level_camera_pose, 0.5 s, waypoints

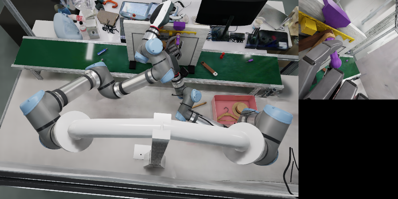R 182 1037 840, 31 -29 91, -66 -75 -1, 49, tips -34 97 205, -32 162 205, -24 122 123, -46 121 109, -64 115 91. L 197 889 926, 99 -4 12, -13 -35 93, 32, tips 40 106 196, 36 153 198, 26 121 119, 47 120 105, 66 113 87. Camera 1623, 0 92 40, 100 0 0
R546759460531471591434425499049t500500500i500500500m500500500r500500500l500500500 L549722482599496512487465593032t500500500i500500500m500500500r500500500l500500500

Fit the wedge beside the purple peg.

R544760448531471591434425499057 L549722482599496512487465593037i500499500
